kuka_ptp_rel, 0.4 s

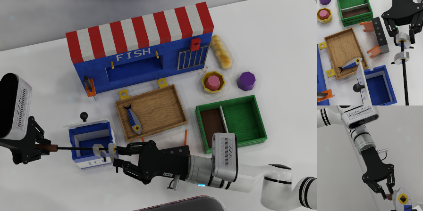R joints 22 116 27 49 13 59 -144, 284 110 214, 33 93 14, 90 -26 -35, 22. L joints -49 -54 -52 -69 64 -83 91, 330 255 230, -8 -37 -93, -97 24 -1, 14. Camera 99 70 1032, 32 -6 -95, -19 -98 0

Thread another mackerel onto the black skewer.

R: PTP_REL {A1 1.29, A2 2.03, A3 0.42, A4 -1.96, A5 0.29, A6 -0.34, A7 -0.18}
R: GRIP(10.4)
L: GRIP(0.0)
